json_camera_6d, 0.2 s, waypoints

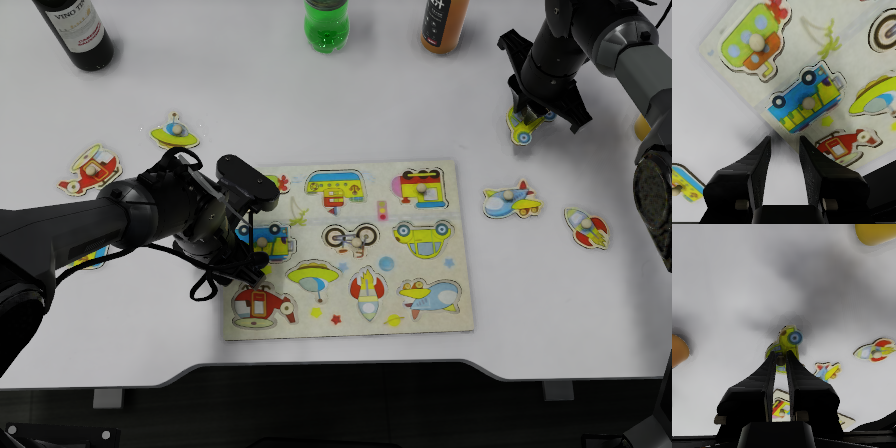R 243 -145 896, 0 33 94, 56 78 -27, 12. L -140 46 867, 0 32 95, 80 57 -20, 33. Camera 853, 0 -32 -95
{"right": {"position": [0.243, -0.145, 0.896], "rotation": [0.829, -0.527, 0.184, 0.559, 0.784, -0.271], "gripper": 0.012}, "left": {"position": [-0.140, 0.046, 0.867], "rotation": [0.605, -0.754, 0.257, 0.796, 0.573, -0.196], "gripper": 0.033}}

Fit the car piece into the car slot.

{"right": {"position": [0.201, -0.119, 0.879], "rotation": [0.432, -0.856, 0.285, 0.902, 0.408, -0.141], "gripper": 0.000}, "left": {"position": [-0.144, 0.053, 0.875], "rotation": [0.605, -0.742, 0.289, 0.796, 0.571, -0.200], "gripper": 0.034}}
